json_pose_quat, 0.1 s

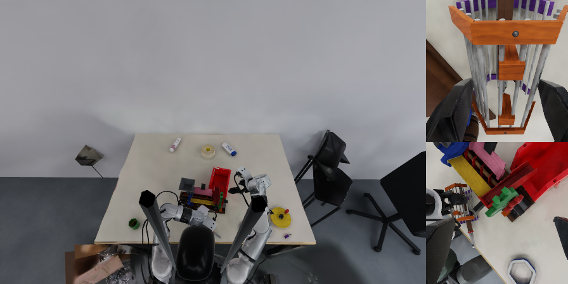R 348 -142 263, 17 60 -78, 68 -64 -35, 82. L 236 38 68, 6 16 -98, -88 48 2, 57. Camera -49 -47 1061, 65 3 -76, 6 -100 1
{"right": {"position": [0.348, -0.142, 0.263], "rotation": [0.269, -0.885, -0.326, -0.196], "gripper": 0.082}, "left": {"position": [0.236, 0.038, 0.068], "rotation": [0.069, -0.508, 0.857, 0.055], "gripper": 0.057}}

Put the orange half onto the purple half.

{"right": {"position": [0.348, -0.142, 0.262], "rotation": [0.269, -0.885, -0.325, -0.196]}, "left": {"position": [0.236, 0.038, 0.063], "rotation": [0.073, -0.508, 0.856, 0.058], "gripper": 0.017}}
